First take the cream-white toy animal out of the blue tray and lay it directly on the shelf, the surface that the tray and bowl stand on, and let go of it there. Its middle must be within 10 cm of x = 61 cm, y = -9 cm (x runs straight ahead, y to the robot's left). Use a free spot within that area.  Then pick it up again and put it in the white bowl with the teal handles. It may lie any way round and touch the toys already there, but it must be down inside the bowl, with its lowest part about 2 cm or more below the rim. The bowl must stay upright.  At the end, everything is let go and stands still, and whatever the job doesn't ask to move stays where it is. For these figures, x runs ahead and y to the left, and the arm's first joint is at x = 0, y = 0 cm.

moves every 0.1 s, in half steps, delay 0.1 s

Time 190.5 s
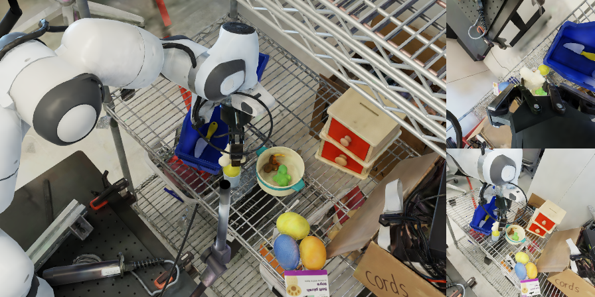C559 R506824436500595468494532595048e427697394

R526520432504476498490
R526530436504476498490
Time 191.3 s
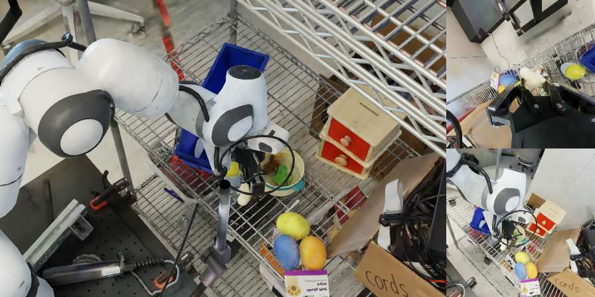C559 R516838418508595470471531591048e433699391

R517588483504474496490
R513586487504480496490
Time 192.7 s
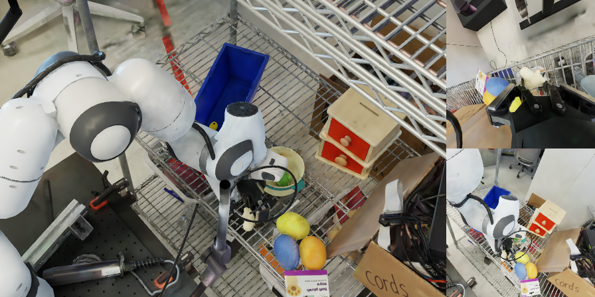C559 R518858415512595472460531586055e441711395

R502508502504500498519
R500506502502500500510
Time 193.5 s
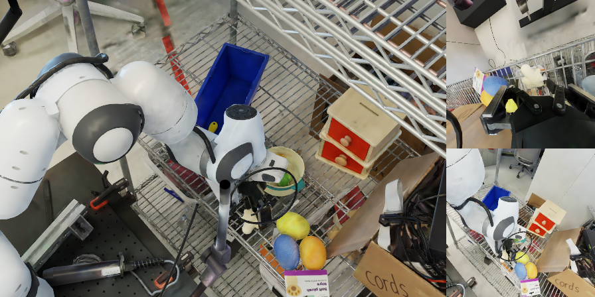C559 R519860415512596473459529587074e442711395

hold
R496478504504502502500
R495460510510502503500
R493444511521502509500
R490432505529502514500
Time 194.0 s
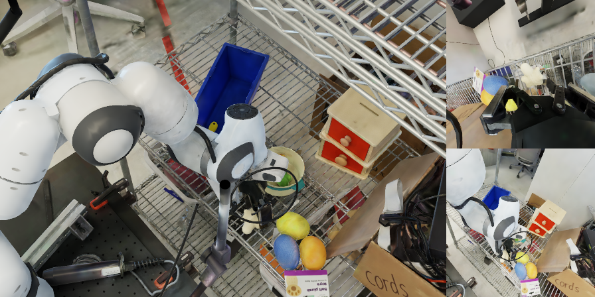C559 R520858417512596476460527588074e442710393

R486434495533502518500
R481440487533500520500
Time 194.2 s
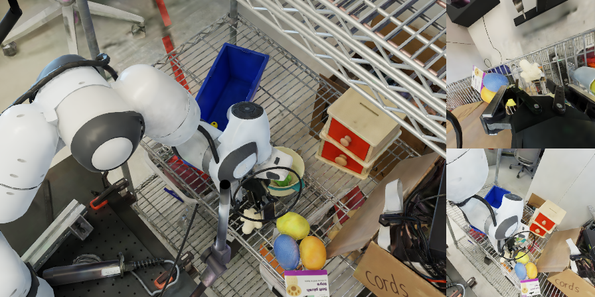C559 R521853418509598484461519590074e443707388

R477456485527498516500
R473468490523498515500
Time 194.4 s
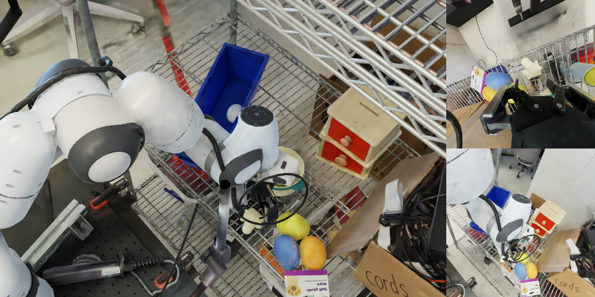C559 R522849417505599491461511592074e444704382

R470482496515496511500
R468490502511496507500
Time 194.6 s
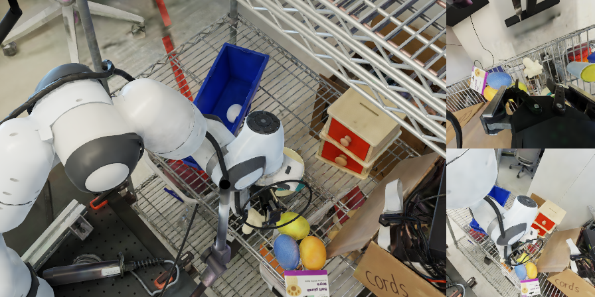C559 R522848416503600495461506592074e445703379

R470494502506496506500
R472496502504496506500
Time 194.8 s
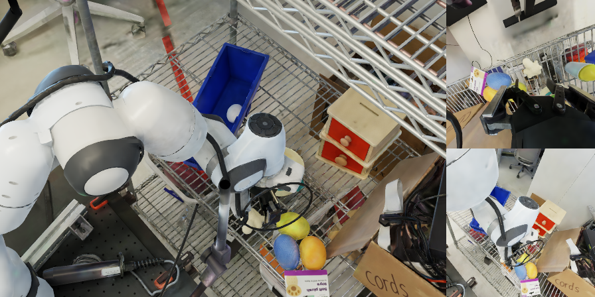C559 R521848416503600496461505592074e445702378

R476496500504496504500
R478494497
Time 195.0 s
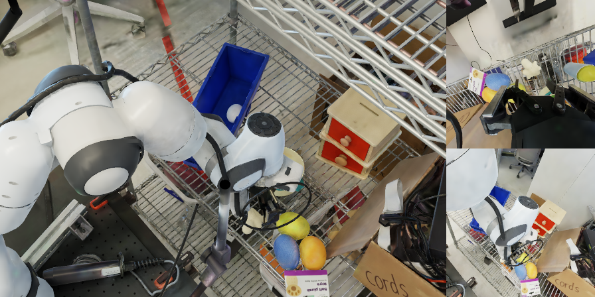C559 R520848416502600496461504592074e444702378

R482494497
R488494497
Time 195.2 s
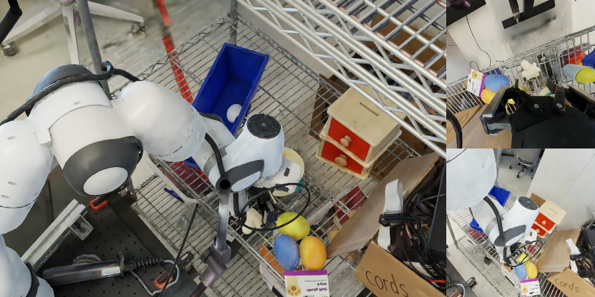C559 R519848416501600497460503592074e444702378

R494496498
hold
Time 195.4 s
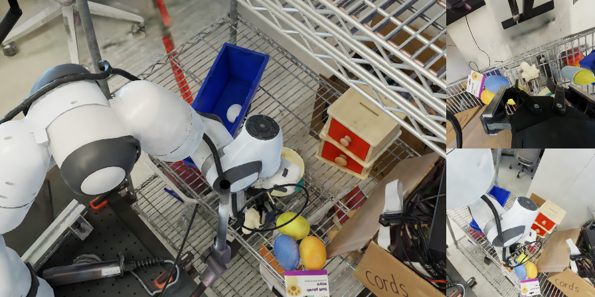C559 R518847416501600498459502591074e443701378

hold
hold
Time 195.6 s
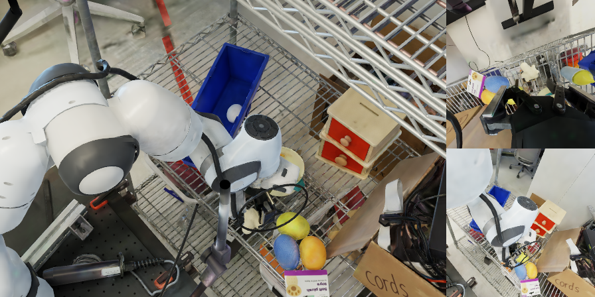C559 R518847416501600498459502591074e443701377

R502502502
R502502502
R502502502
R504502500
R504502500
R504502500
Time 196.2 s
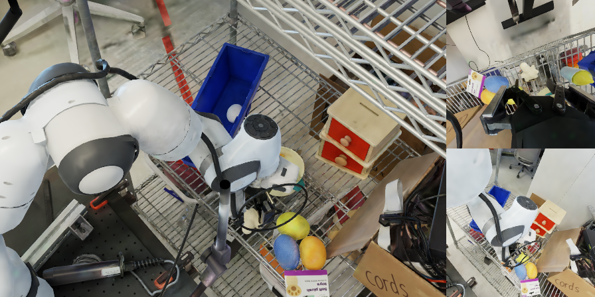C559 R517847416501600498459502591074e443701378

R504502500
R502502502
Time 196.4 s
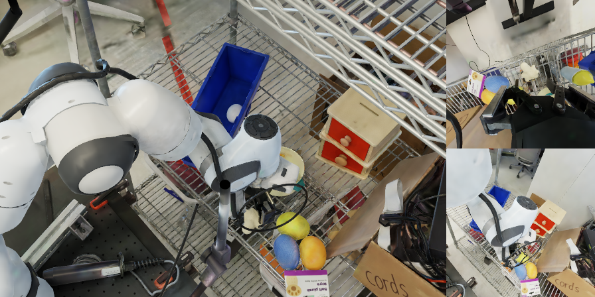C559 R518847416501600498459503591074e443701378

R502502502
R502522502
R504542500
R504562498
R504576498
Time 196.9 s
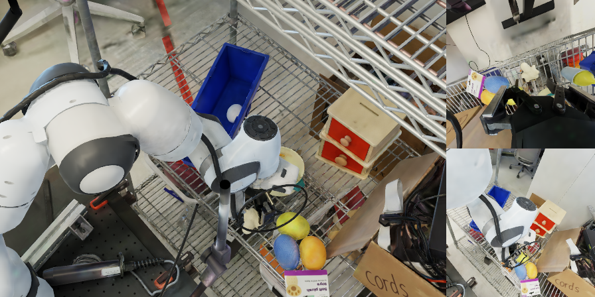C559 R517849416501600498459503591074e444702378

R506574500
R510566503
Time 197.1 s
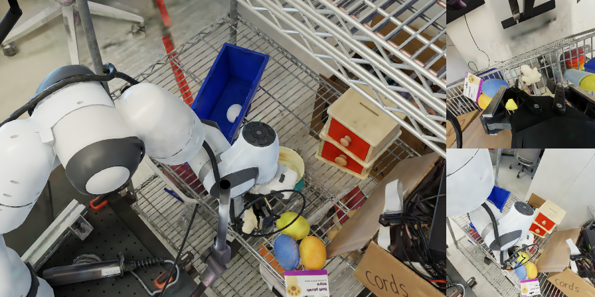C559 R517855415501600498459502591074e446705379

R512550505
R514538507
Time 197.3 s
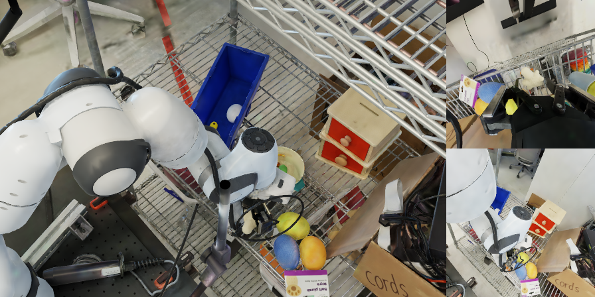C559 R517859415501600498459502591074e448707380

R513524507
R513516507
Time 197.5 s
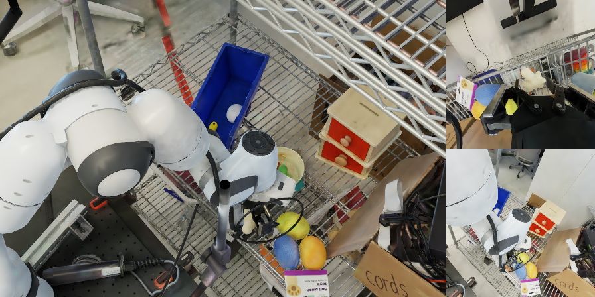C559 R517860415501600498459502591074e448708381

R511510507
R508508505
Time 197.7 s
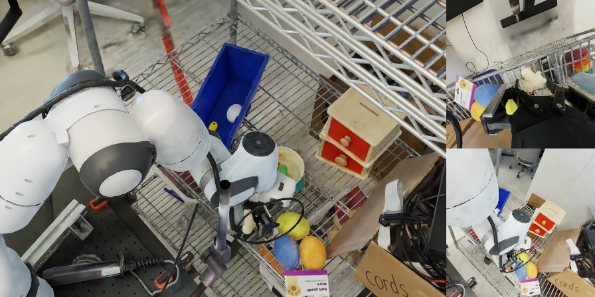C559 R517861415501600498459503591074e449709381

R508508505500502500460
R506508504500502500460
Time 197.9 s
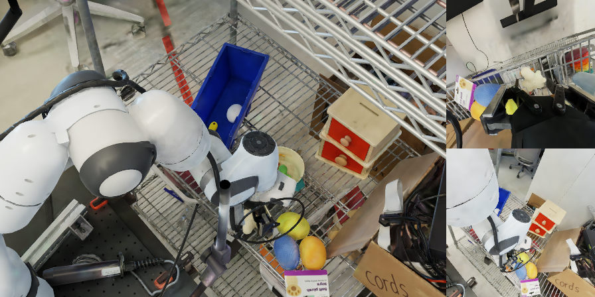C559 R517860415501600498459502591071e449709381

R506508504500502500460
R504508504500502500460
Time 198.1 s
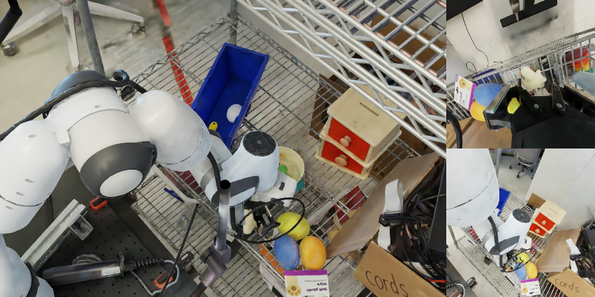C559 R518861415501600498459502591051e449709381

R502506502500502500460
R500504502500500500460
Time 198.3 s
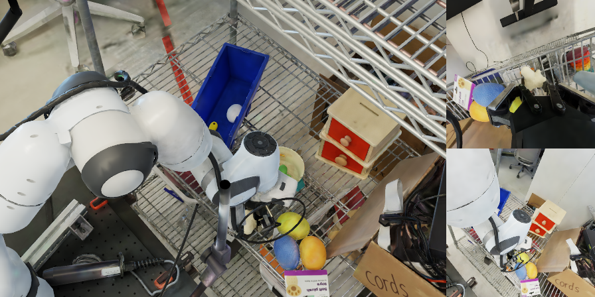C559 R518861415501600498459502591046e449710381

R500502500500500500460
R498502500498500502460
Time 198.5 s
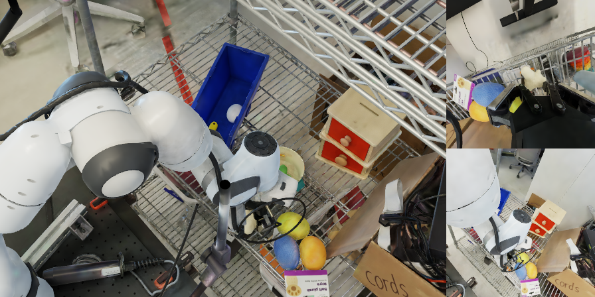C559 R518861415501600498459502591046e449710381

hold
hold
R496502498
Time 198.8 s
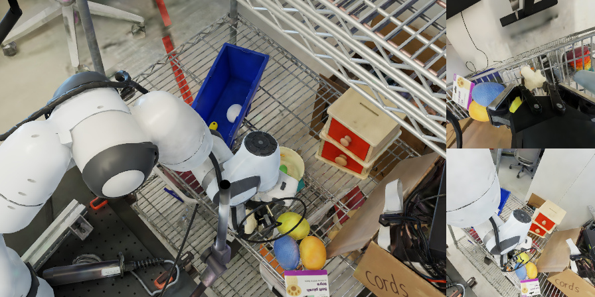C559 R519861416502600498459502591046e449710381

R496502498
R496488498
R496476498
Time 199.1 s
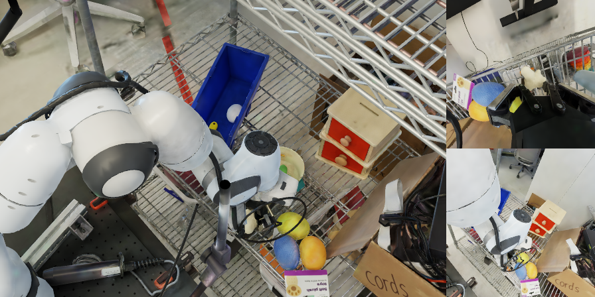C559 R519861416501600498459503591046e449710381

R494448500500498500490
R494420502502496498490
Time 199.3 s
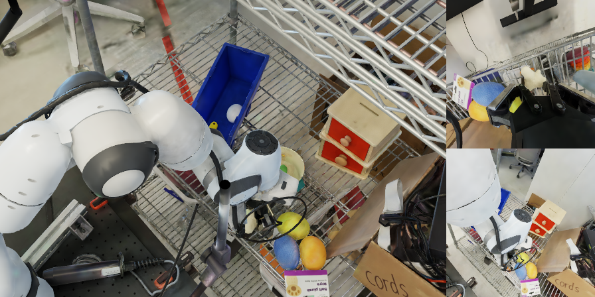C559 R519861416501600497459503591046e449710381

R490394505502492498490
R482376503502490498490
